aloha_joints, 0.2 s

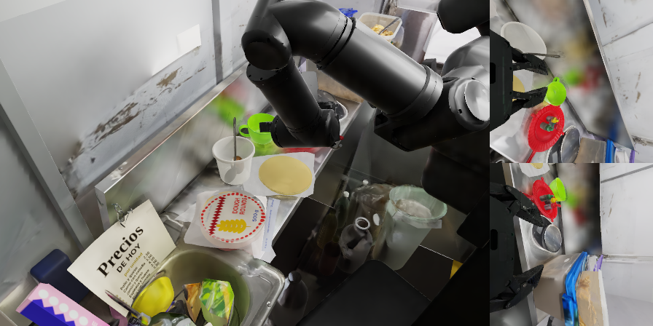R joints 46 -12 -5 -148 -13 22 4, 377 -211 116, 95 19 -25, 19 -98 -2, 95. L joints 45 142 -3 -148 90 -41 64, 424 202 139, 84 -7 -53, -20 -96 -19, 34. Camera -159 757 740, 57 -46 -68, -62 -78 0
[0.788, 2.484, -0.054, -2.579, 1.570, -0.718, 1.126, 0.36, 0.797, -0.203, -0.088, -2.587, -0.222, 0.378, 0.062, 1.00]

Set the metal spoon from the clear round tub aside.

[0.662, 2.407, -0.226, -2.562, 1.467, -0.675, 1.037, 0.37, 0.797, -0.203, -0.088, -2.587, -0.222, 0.378, 0.062, 1.00]
